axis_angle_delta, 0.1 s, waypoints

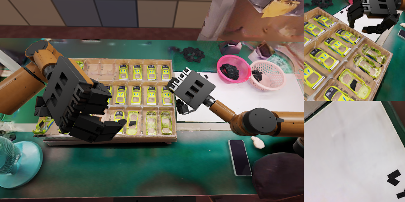R 506 -107 123, 19 1 -98, -96 -20 -19, 46, tips -95 -76 147, -101 -121 151, -77 -139 149, -37 -90 43, -19 -109 34. L 305 167 357, 1 -49 -87, -26 -84 47, 67, tips -95 70 152, -115 139 154, -91 159 152, -37 90 43, -19 109 34. Camera 180 44 776, 41 -4 -91, -3 -100 3

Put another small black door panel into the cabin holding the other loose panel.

done
